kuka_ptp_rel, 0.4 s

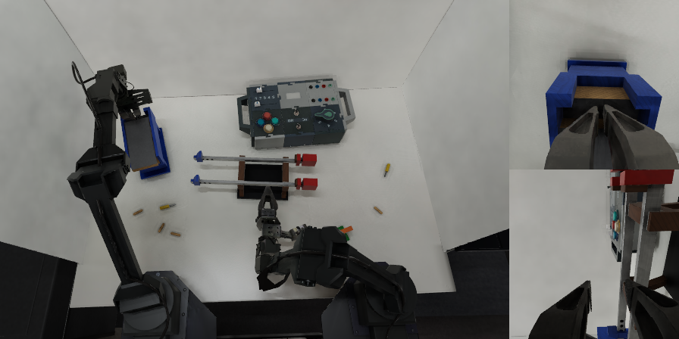R joints 75 39 37 81 -88 76, 281 -10 137, 100 -7 -1, -1 0 -100, 31. L joints 10 43 -33 0 75 -4, 550 395 141, 7 2 -100, 24 -97 0, 4. Camera -20 32 1017, 39 -1 -92, -4 -100 -1

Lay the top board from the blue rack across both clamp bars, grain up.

R: PTP_REL {A1 0.01, A2 0.07, A3 -0.10, A4 0.01, A5 -0.03, A6 -0.02}
R: GRIP(31.5)
L: PTP_REL {A1 -0.02, A2 -2.94, A3 5.32, A4 -0.01, A5 -2.36, A6 -0.01}
L: GRIP(2.6)
